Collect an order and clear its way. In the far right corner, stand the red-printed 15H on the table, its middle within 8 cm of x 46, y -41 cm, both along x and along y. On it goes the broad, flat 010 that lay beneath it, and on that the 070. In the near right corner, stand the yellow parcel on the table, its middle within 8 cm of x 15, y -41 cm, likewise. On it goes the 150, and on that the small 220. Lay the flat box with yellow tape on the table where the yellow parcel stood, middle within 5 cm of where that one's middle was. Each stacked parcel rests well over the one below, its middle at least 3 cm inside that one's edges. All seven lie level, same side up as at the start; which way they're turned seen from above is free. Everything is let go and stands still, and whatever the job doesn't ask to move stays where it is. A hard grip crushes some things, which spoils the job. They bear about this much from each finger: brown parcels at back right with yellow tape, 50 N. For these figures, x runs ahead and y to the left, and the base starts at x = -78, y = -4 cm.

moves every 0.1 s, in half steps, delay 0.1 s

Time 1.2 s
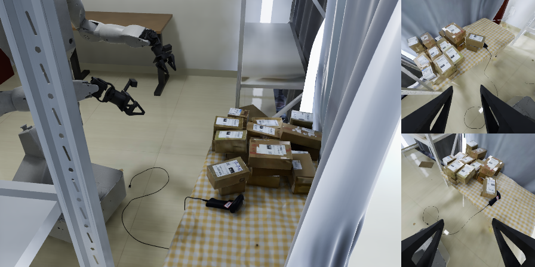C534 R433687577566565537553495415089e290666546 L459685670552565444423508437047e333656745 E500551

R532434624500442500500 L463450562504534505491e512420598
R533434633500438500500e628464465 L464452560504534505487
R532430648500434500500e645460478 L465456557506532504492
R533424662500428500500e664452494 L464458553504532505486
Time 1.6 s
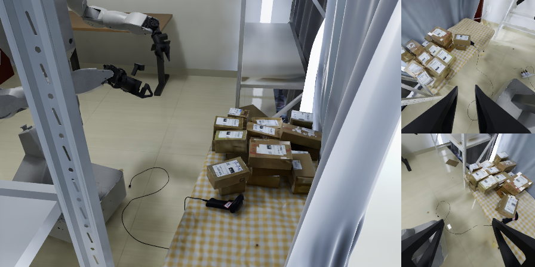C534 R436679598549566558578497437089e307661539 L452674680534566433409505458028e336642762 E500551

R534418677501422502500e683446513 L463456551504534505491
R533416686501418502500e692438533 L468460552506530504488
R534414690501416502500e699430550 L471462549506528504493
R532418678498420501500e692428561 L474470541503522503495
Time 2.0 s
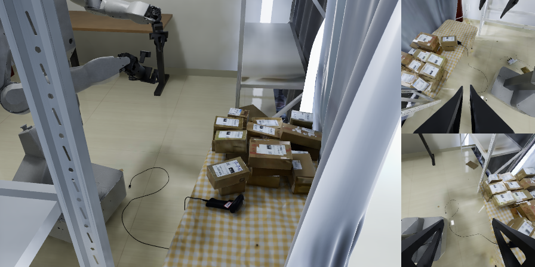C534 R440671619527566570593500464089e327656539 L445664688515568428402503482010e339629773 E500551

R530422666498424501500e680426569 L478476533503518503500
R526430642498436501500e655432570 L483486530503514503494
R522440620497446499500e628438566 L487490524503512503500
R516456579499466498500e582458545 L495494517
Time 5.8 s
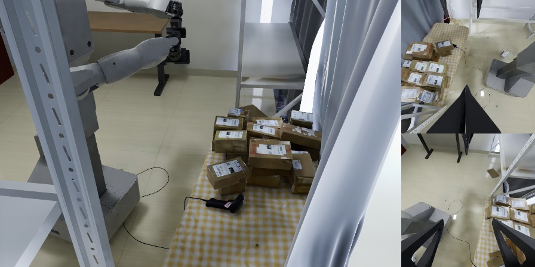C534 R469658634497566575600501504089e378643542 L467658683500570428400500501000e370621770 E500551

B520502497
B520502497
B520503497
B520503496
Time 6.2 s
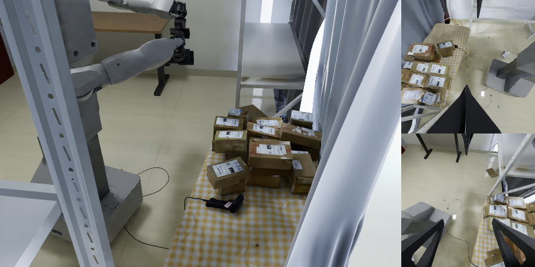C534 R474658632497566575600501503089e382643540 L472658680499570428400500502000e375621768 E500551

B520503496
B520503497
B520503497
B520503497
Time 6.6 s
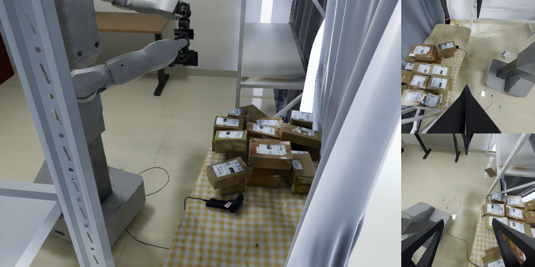C534 R479658629498566575600501502089e386643539 L477658678499570428400500502000e381621766 E500551

B520502497
B520502496
B520502496
B520502497
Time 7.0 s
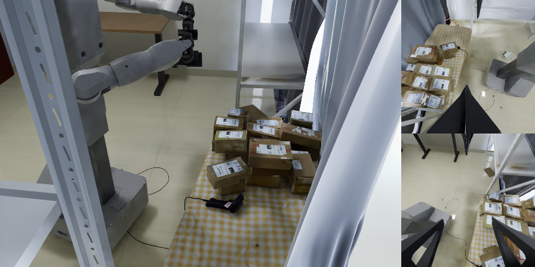C534 R484658627498566575600501502089e391643537 L482658675498570428400500503000e387621764 E500551

B520503497
B520503497
B520503497
B520503497
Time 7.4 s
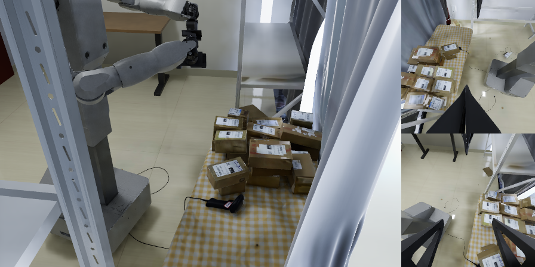C534 R489658624499566575600501501089e395643535 L487658673498570428400500504000e393621762 E500551

B520502496
B520502496
B520502496
B520502497
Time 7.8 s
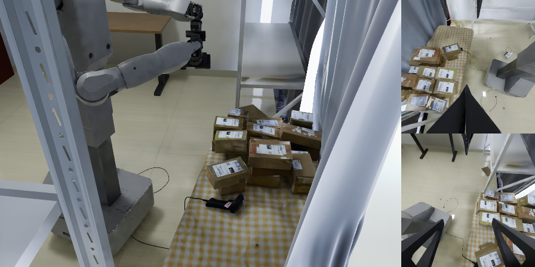C534 R493658621499566575600501500089e399643533 L492658670497570429400500504000e399621760 E500551

B520503497
B520503497
B520503497
B520502497
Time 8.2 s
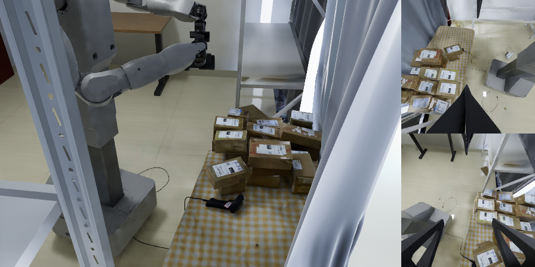C534 R498658619500566575600501500089e403643531 L498658668497570429400500505000e404621758 E500551

B520502497
B520502497
B520502496
B520502496
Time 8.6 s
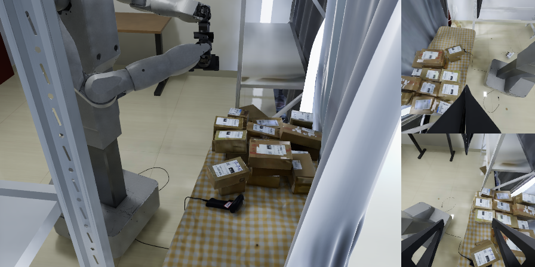C534 R503658616500566575600501499089e407643529 L503658665496570429400500506000e410621756 E500551

B520502496
B520502497
B520502497
B520502497
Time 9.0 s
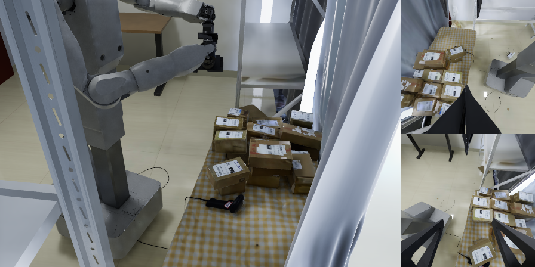C534 R508658614501566575600501498089e412643527 L508658662496570429400500506000e416621754 E500551

B520502497
B520502497
B520502496
B520502496
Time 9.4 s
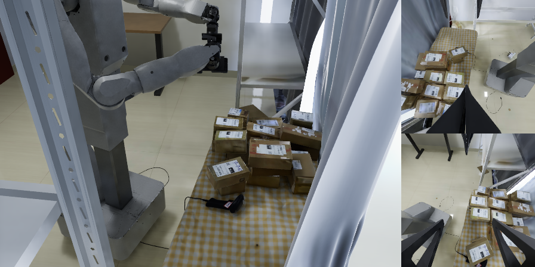C534 R512658611501566575600501498089e416643525 L513658660495570429400500507000e421621752 E500551

B520502496
B520501497
B520501497
B520501497
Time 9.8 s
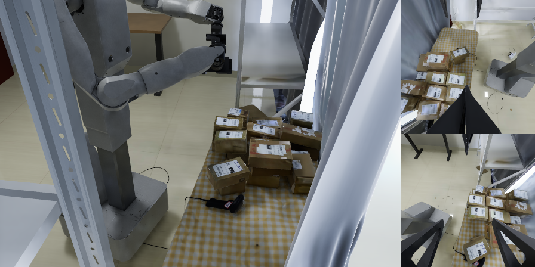C534 R517658608502566575600501497089e420643523 L518658657495570429400500508000e427621750 E500551

B521501497
B521501497
B521501496
B520501496
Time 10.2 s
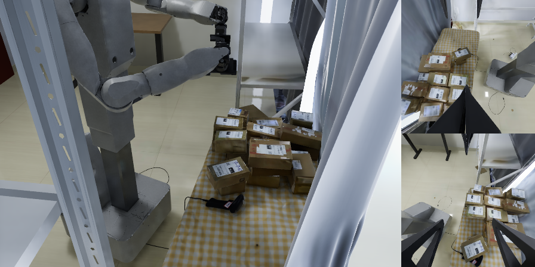C534 R522658606502566575600501496089e424643521 L523658654494570429400500508000e433621748 E500551

B520500497
B520500497
B520500497
B520500497
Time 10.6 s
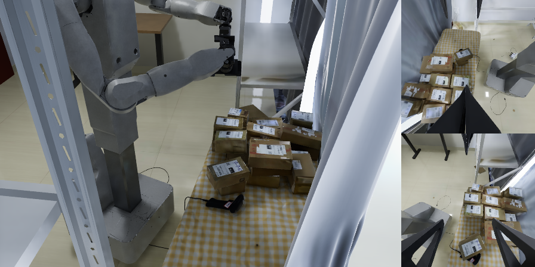C534 R527658603503566575600501496089e428643519 L528658652494570429400500509000e439621746 E500551

B520500496
B520500496
B520500496
B520500497
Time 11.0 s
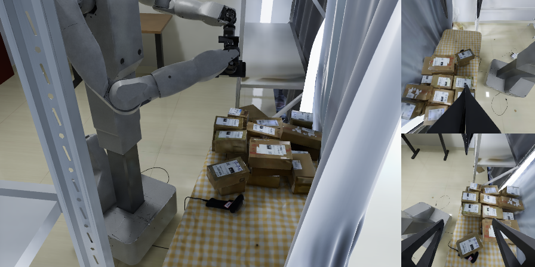C534 R531658600503566575600501495089e432643516 L533658649493570429400500510000e444621744 E500551

B520500497
B520500497
B520501497
B521501497
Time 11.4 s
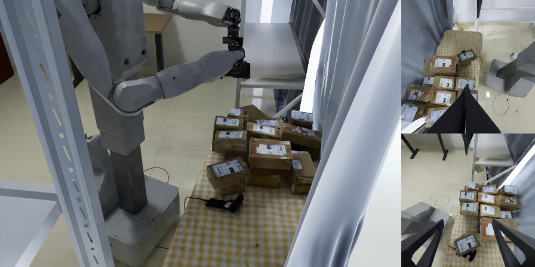C534 R536658597504566575600501494089e436643514 L538658646493570429401500510000e450621741 E500551

B521501496
B521500496
B520500497
B520500497
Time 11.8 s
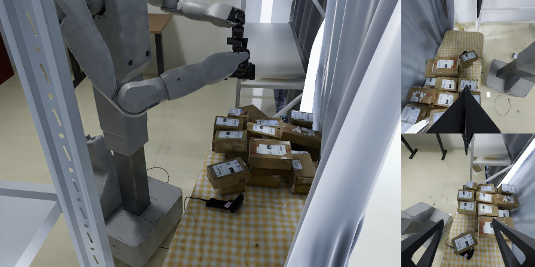C534 R541658594505566575600501493089e440643512 L543658643492570429401500511000e455621739 E500551

B520500497
B520500497
B520500496
B520500496
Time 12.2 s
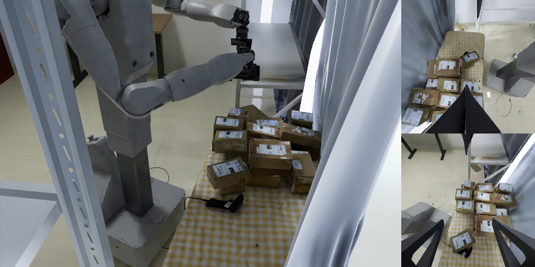C534 R545658591505566575600501493089e444643510 L548658640492570429401500512000e461621737 E500551

B520500496
B520500497
B520501497
B521501497
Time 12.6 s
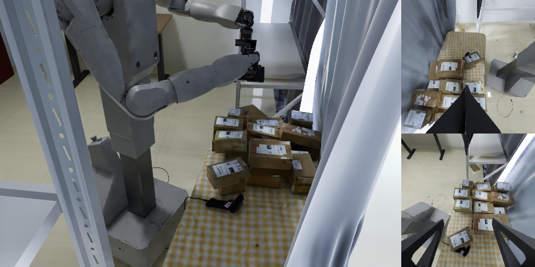C534 R550658588506566575600501492089e448643507 L553658637491570429401500513000e467621734 E500551

B521501497
B521500497
B520500496
B520500496
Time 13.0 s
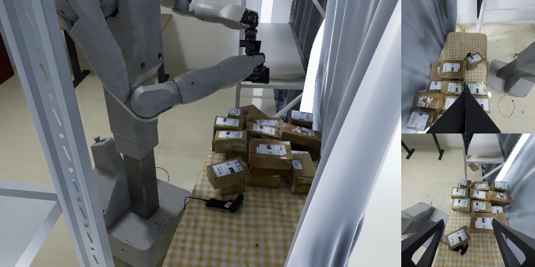C534 R554658585506566574600501492089e453643505 L558658634491570429401500513000e472621732 E500551

B520500497
B520500497
B520500497
B520500496
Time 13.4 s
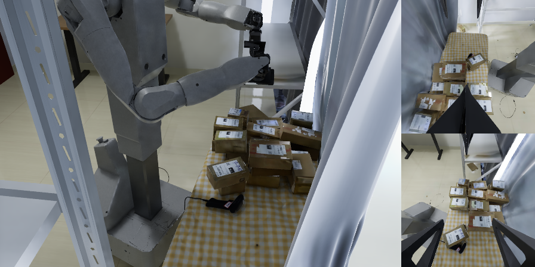C534 R559658582507566574600501491089e456643503 L562658631490570429401500514000e478621729 E500551

B520500496
B520501497
B520501497
B520501497
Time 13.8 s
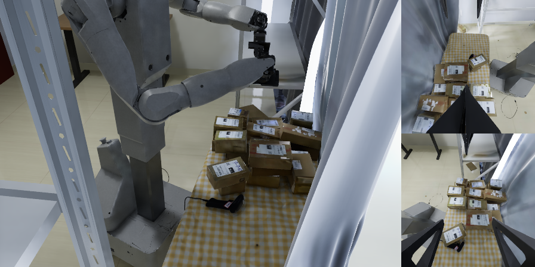C534 R563658579507566574600501490089e460643500 L567658628490570429401500515000e483621727 E500551

B521500497
B521500496
B521500496
B520500497
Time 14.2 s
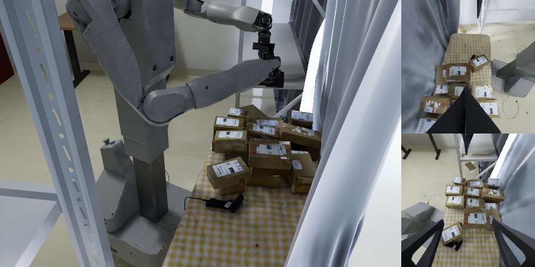C534 R568658576508566574599501489089e464643498 L572658624489570429401500515000e489621724 E500551

B520500497
B520500497
B520500497
B520501497
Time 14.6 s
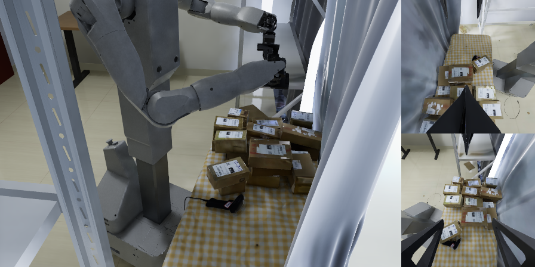C534 R572658573508566574599501489089e468643496 L577658621489570429401500516000e494621721 E500551

B520501496
B520501496
B520500496
B521500497
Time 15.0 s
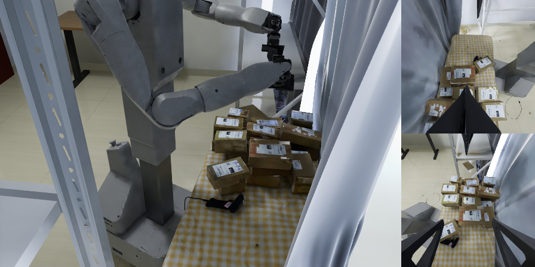C534 R577658570509566574599501488089e472643493 L582658618488570429401500517000e500621719 E500551

B521500497
B521500497
B520500497
B520500497
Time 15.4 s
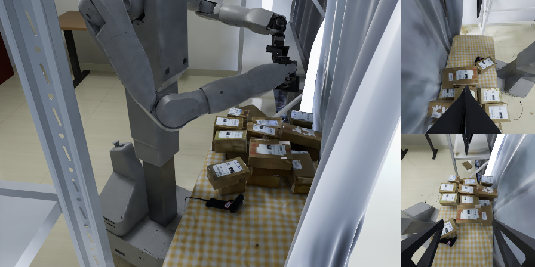C534 R581658566509566574599501487089e476643491 L586658615488570429401500517000e505621716 E500551

B515500498
B510500498
B506500499
hold
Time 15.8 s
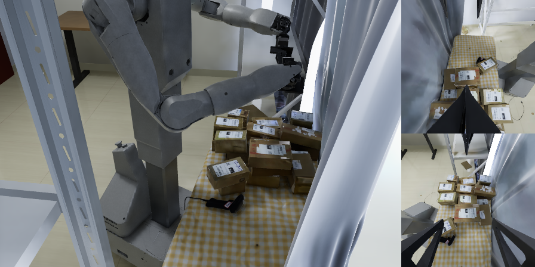C534 R584658564509566574599501487089e479643489 L590658612488570430402500518000e509621714 E500551

hold
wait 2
R500514500e502512499 L500514500e497516499
R500528500e502526499 L500528500e497530499
R500536500e502540499 L499536498e498540501
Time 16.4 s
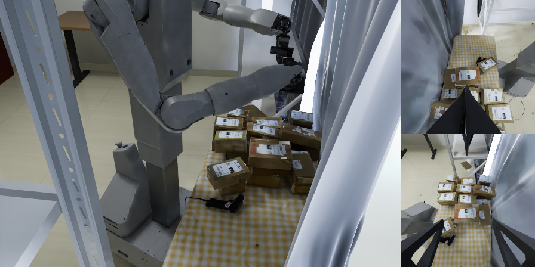C534 R585659564510566574599500487089e479644489 L591659612488570430402501517000e509622714 E500551

R500546500e503550498 L497544499e499548503
R500550500e502550499 L498548501e499550503
R499548498e502548499 L498550501e498548501
R498544501e503548498 L499544498e499546503
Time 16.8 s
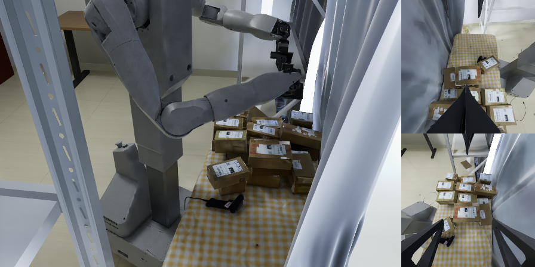C534 R585665564510566574599500487089e479650489 L591666613488570430401501517000e509628714 E500551

R500548500e503552498 L499546498e500550504
R500550500e504550500 L499550498e499550503
R500546500e503548501 L500548500e499546503
R500542500e503548498 L497544499e500546504
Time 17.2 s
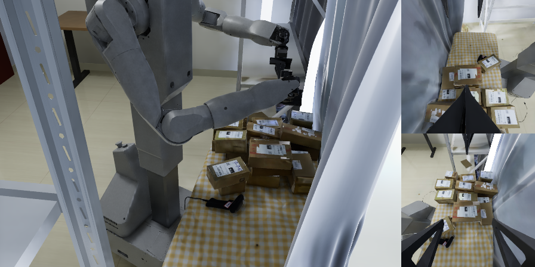C534 R585673564509566574599500487089e479657489 L590673612488570430402500517000e509635714 E500551

R500548500e503552498 L500546500e500550504
R500550500e503550498 L498550501e499550503
R500546500e503548498 L497550499e499548503
R498542501e503548498 L499544498e499546503
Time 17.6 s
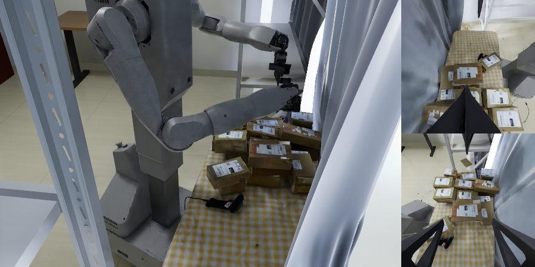C534 R585680564509566574599500487089e479664489 L590680613488570430402500517000e509642714 E500551

R500546500e505552497 L501546497e502550503
R500550500e503552498 L500550500e499550503
R502548499e503548501 L498550501e499548503
R500546500e503546501 L498548501e498546501
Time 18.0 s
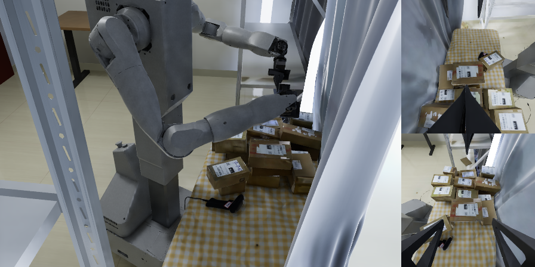C534 R585687564510566574599500487089e479672489 L591687613488570429401501517000e509649714 E500551

R498542501e503546498 L499544498e499546503
R500548500e503552498 L499546498e500550504
R500550500e503552498 L499548498e499550503
R500546500e503548501 L498550501e499548503
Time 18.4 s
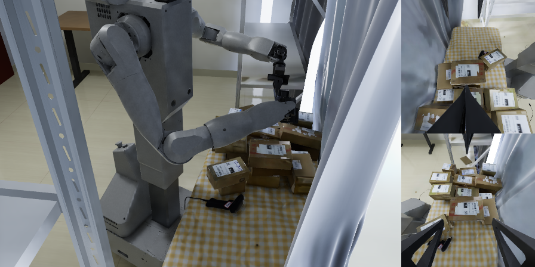C534 R585694564510566574599500487089e479678489 L591694613488570429401501517000e509656714 E500551

R500544500e502546499 L500548500e499546503
R500542500e503546498 L499544498e499546503
R500548500e503552498 L499546498e500550504
R500550500e503550498 L500548500e499550503
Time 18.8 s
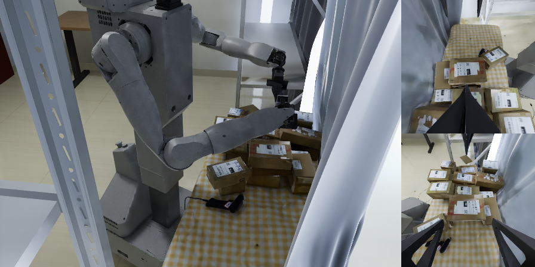C534 R585701564510567574599500487089e479685489 L591701613488570430401500517000e509663714 E500551

R500546500e502548499 L500548500e499548503
R498542501e503548498 L499544498e499546503
R500546500e503552498 L500546500e500550504
R500550500e503550498 L500548500e499550503
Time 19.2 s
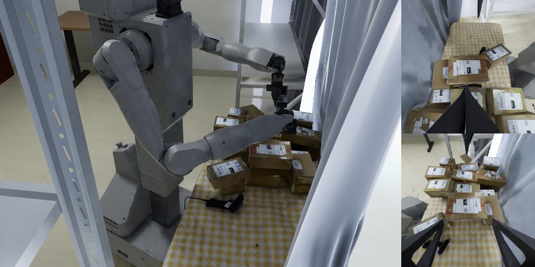C534 R585708564510567574599500487089e479692489 L591707613488570429401501517000e509670714 E500551

R500546500e502548499 L497550499e499548503
R500544500e503548498 L497544499e500546504
R500548500e503552498 L500546500e500550504
R500548500e503552498 L500550500e499550503
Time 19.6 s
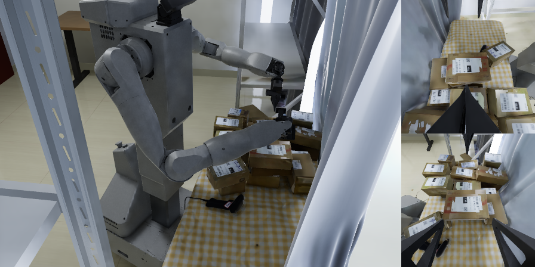C534 R585715564510566574599500487089e479699489 L591714613488570429401501517000e509677714 E500551

R500546500e503548498 L497550499e499548503
R500544500e503546501 L497548499e499546503
R500546500e503546501 L497548499e498544501
R500544500e503546498 L497546499e499546503
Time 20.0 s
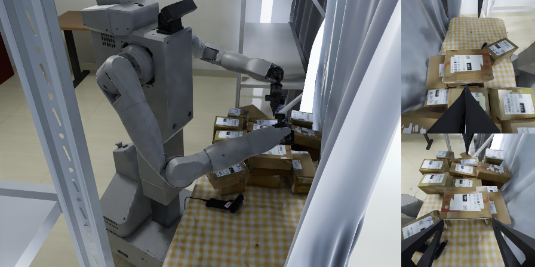C534 R585722564510566574599500487089e479706489 L591722613488570430401500517000e509684714 E500551

R500548500e503552498 L500546500e500550504
R500548500e502550499 L500548500e499550503
R500548500e502548499 L497550499e499548503
R498532501e503536498 L499534498e499534503
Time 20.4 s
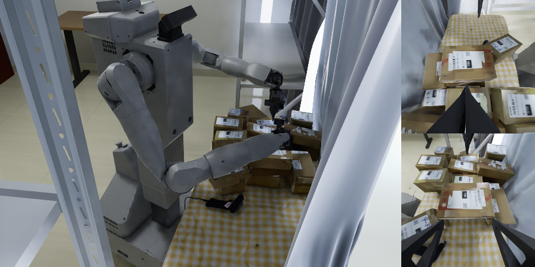C534 R585729564510566574599500487089e479713489 L591729613488570430401500517000e509691714 E500551

R499524498e503528498 L499522498e500526504
R500514500e503518498 L499512498e500516504
R500512500e505516497 L499510498e500514504
R500512500e505516497 L499510498e500514504
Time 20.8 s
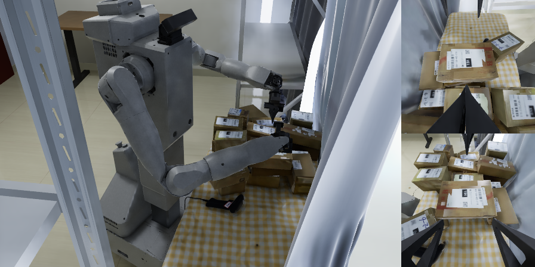C534 R585732564509566574599500487089e479716489 L590732612488570430402500517000e509694714 E500551

R501514497e503516498 L500512500e501516502
R500510500e503512501 L500512500e499512503
R500508500e503510498 L500510500e499510503
R500510500e503510498 L497512499e499510503
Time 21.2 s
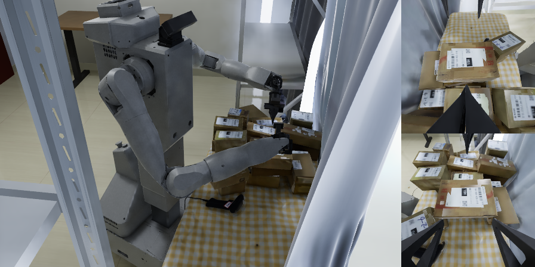C534 R585733564510566574599500487089e479718489 L591733613488570429401500517000e509695714 E500551

R500508500e503512498 L499510498e499512503
R500508500e503514498 L499510498e502512503
R498510501e503516498 L499510498e500514504
R499514498e502518496 L499510498e500514504
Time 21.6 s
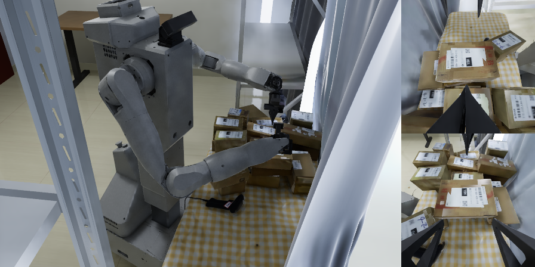C534 R585734564509566574599500487089e479718489 L591734612488570430402500517000e509696713 E500551

R499516498e503516498 L500514500e499514503
R500510500e503512501 L498514501e499510503
R500510500e504510500 L500510500e499510503
R500510500e503510498 L497510499e499510503
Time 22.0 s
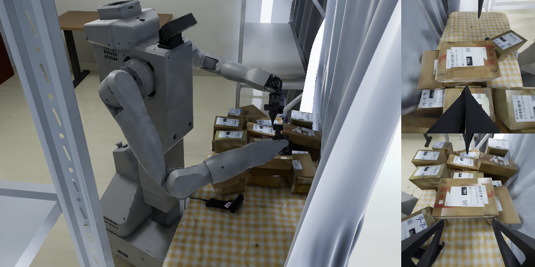C534 R585735564510566574599500487089e479720489 L591735613488570429401501517000e509697714 E500551

R500510500e503512498 L499512498e499512503
R500510500e503514498 L499510498e502512503
R500508500e503514498 L499508498e500512504
R500508500e505514497 L500506500e500510504
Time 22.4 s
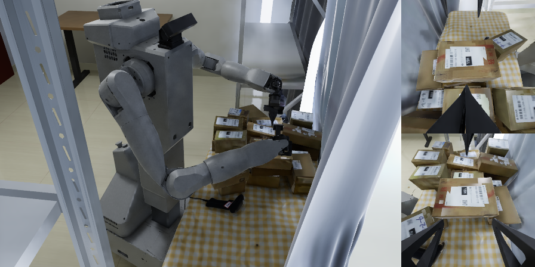C534 R585736564509566574599500487089e479720489 L590735612488570430402500517000e509698713 E500551

R500508500e504512495 L500506500e500510504
R499508498e503510498 L500508500e500508504
Re503506501 L498508501e499504503
L497504499
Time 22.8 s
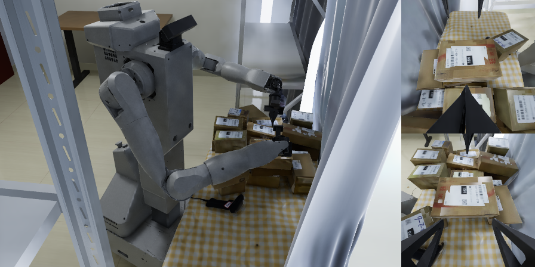C534 R585737564510566574599500487089e479721489 L591736613488570429401501517000e509699714 E500551

hold
hold
hold
hold
R500504500
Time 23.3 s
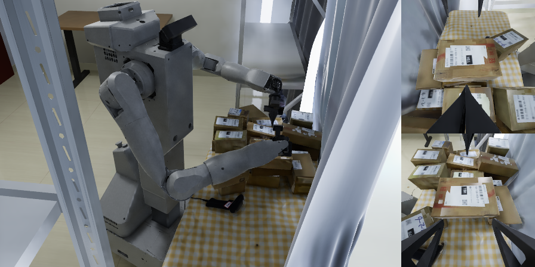C534 R585736564509566574599500487089e479721489 L591737613488570430401500517000e509699714 E500551

R502504499
R500504500
R500504500
R500504500
R500504500
R500504500
R500504500
R500504500
R500504500
R500504500
R500504500
hold
R500504500
R500504500
R500504500
R500504500
R500504500
R500504500 L500504500
R500504500 L500504500
R497518499 L498518497
R494532499 L496530493
R493558497 L494556490
R489580497 L495572489
R492592498 L501578494
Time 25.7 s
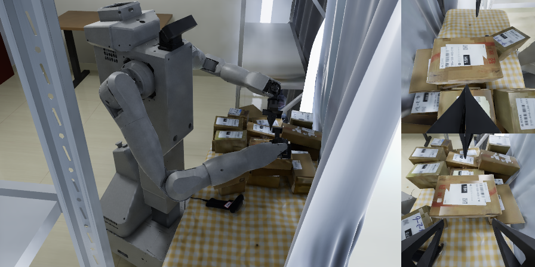C534 R584741564510566574599500487089e478723489 L589743611487570430402500518000e509700713 E500551

R494590499 L503578501
R498568501 L506560501
R499550503 L506546501
R504526521 L504522483
